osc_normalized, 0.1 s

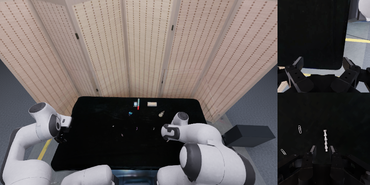R 329 -317 112, 3 1 -100, -83 -56 -3, 30. L 266 454 336, 1 3 -100, -100 -1 -1, 85. Camera -70 -21 1140, 65 -2 -76, -3 -100 0

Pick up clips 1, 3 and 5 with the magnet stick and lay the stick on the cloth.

[-0.001, -0.003, -0.033, 0.002, 0.004, 0.006, 0.30, -0.014, 0.050, 0.002, 0.000, 0.000, 0.000, -1.00]
